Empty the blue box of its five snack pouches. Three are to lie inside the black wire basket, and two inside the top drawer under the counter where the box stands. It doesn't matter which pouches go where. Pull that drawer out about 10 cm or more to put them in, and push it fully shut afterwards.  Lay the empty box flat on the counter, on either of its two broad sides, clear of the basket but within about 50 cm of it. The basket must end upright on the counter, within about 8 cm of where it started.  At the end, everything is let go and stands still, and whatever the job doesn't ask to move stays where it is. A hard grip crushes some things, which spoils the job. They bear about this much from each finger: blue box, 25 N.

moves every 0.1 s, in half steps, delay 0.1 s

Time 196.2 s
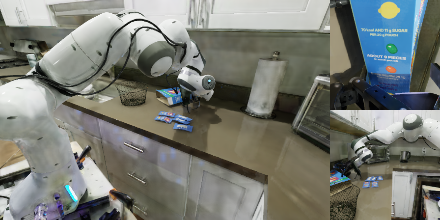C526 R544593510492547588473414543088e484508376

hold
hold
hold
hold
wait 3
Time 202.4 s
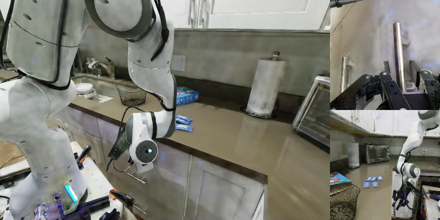C526 R463638416472560575539436566033e476485345

R503504507500500500484
R492500486496498502486
R479498468491498504500
R466498443488498507500
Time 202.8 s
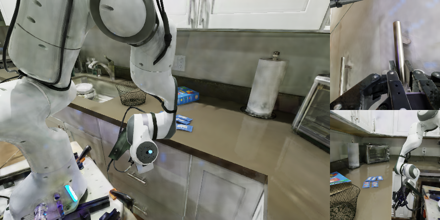C526 R463638416472560575539436566017e477486345

R454496420483498510500
R437496392479498512500
R426494371477498512500
R417494357477498512500
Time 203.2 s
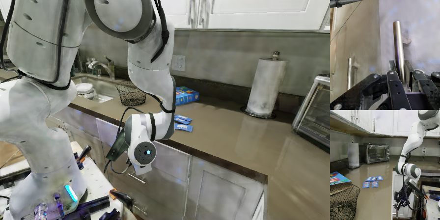C526 R460638410471563572541440569017e475484344

R413494353479498512500
R425492369481498511500
R436492389483500510500
R455492424488500507500
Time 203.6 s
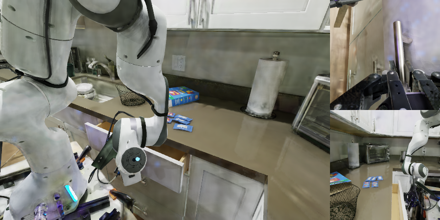C526 R450639394468566567543447573017e471480342

R473490453492498506500
R483488472495498502500
R491486484
R492486486
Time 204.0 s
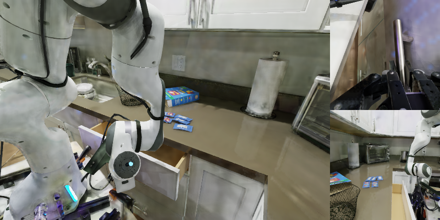C526 R448639390467568566544449574017e470479341

R492486486
R492486486
R493488488
R492490492
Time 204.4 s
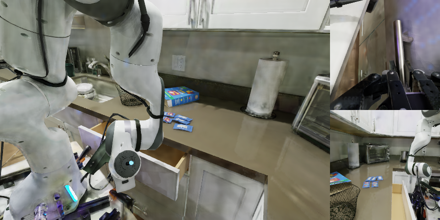C526 R448638388467568565543450575017e469478341

R494494496
R496498500
R497500503
R497502503
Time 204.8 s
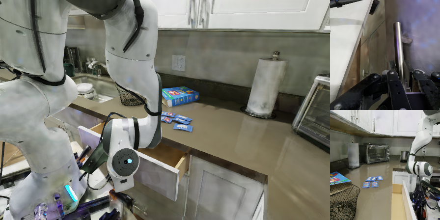C526 R447637387467569564543450575017e467476341

R498502505
R498502505
R498502505
R498502505
R500502504
R500502504
R500504504
R502504504
R502502504503500501508
R502502504504500500508
R508488488504500500506
R518472472
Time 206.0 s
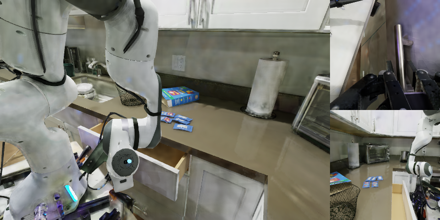C526 R445637387465568564543450576025e466476341

R533446466496496502500
R545422463488490503500
R562380466472470506500
R569344474460454509500
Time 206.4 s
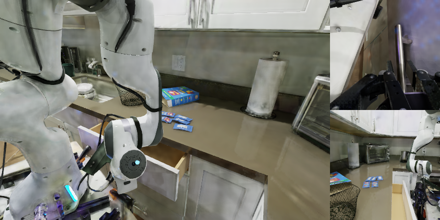C526 R449632383458567561540454579025e458471342

R570330491452438501500
R570330506450428491500
R557348536457414473500
R547364556466402463500
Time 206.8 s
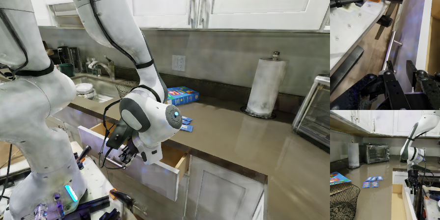C526 R459611382441576527509472596025e433461351

R538384575478394455500
R536396587485388452500
R540410596495384454500
R546418604503380457500
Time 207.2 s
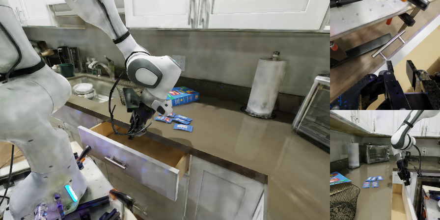C526 R466597394457590489452488587025e415460356

R556430613515378465512
R567442621523376472512
R581458630533374481522
R587470639536372488513
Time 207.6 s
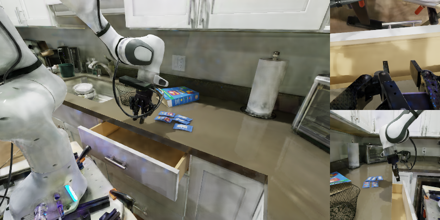C526 R474589409485596477409496542037e410460357

R591484646537372495524
R591494652537372499515
R589506651535370504519
R585516648531370506513
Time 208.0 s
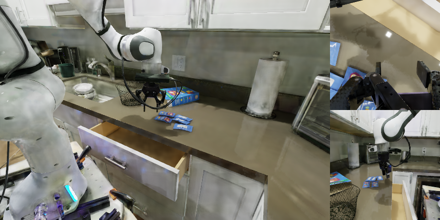C526 R487587427501599489402498480063e419461359

R580530642523368507506
R576542637517368508500
R566548624510382509500
R559548614508394508500
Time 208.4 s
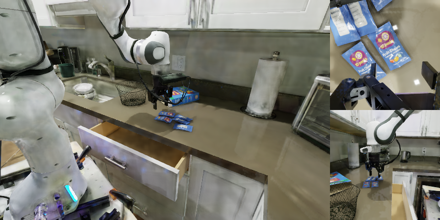C526 R498592442502600497433500425069e436464363

R546538594505420507500
R536528576504438505500
R522512554503462503500
R512502538503476501500
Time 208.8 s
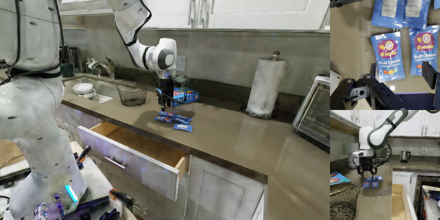C526 R504598451500600499461499408069e449469366

R506494528503486501500
R503490521502490499500
R504488518502490499500
R503490516502492499500
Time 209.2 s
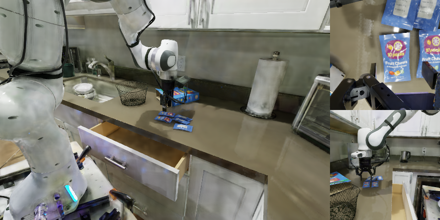C526 R504598453500600500464500407069e451470367

R502492514500494500500
R500494509
R497498503
hold
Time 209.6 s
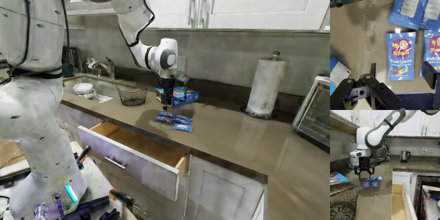C526 R505597455501600500467501406069e451470368

hold
hold
hold
hold
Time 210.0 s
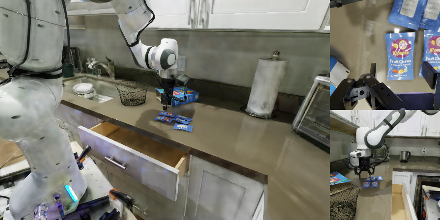C526 R505597455501600499467500406069e451471368

hold
hold
R504518498501496502500
R509540496501492502500
R509554496503492501500
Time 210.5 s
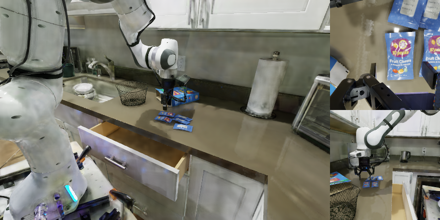C526 R504599454500600499468499405069e452471369

R509562500502494499500
R509548505503496497500
R509530509504496494500
R511514510503498492460
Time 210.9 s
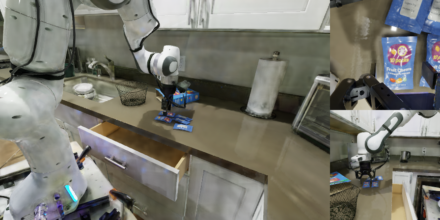C526 R504606453496600499470498405069e456474370

R513504510503498492460
R512502508503498492460
R511502506503498492460
R509504505503500492460
